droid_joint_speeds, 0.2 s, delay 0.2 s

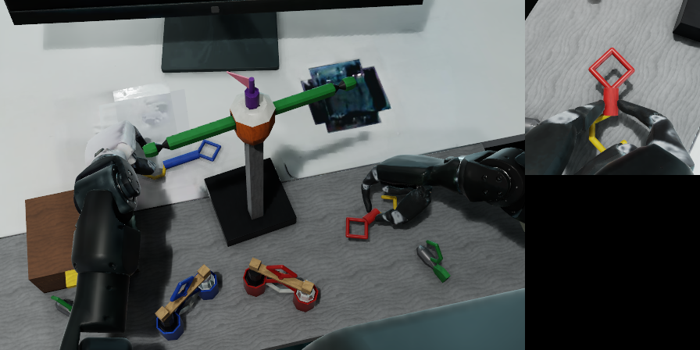R joints -49 -50 60 11 7 -1 25, 446 -170 39, -27 45 -85, 87 49 -2, 12, tips 3 92 172, 5 130 183, -7 91 119, -27 92 121, -46 95 119. L joints -52 14 -10 35 57 24 -36, 618 170 47, 11 -47 -88, 98 19 2, 24, tips 14 104 164, 16 154 170, 22 103 108, 41 105 108, 58 110 104. Camera 107 80 868, 47 -10 -88, -20 -98 0

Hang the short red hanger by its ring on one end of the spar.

[0.03, 0.11, -0.37, 0.61, 0.94, -0.28, 0.32, 0.96, 0.000, 0.000, 0.000, 0.000, 0.000, 0.000, 0.000, 0.000, 0.000, 0.000, 0.000, 0.000, 0.000, 0.000, 0.000, 0.00, -0.03, 0.01, -0.01, 0.01, 0.02, -0.02, 0.67, 0.000, 0.000, 0.000, 0.000, 0.000, 0.000, 0.000, 0.000, 0.000, 0.000, 0.000, 0.000, 0.000, 0.000, 0.000]
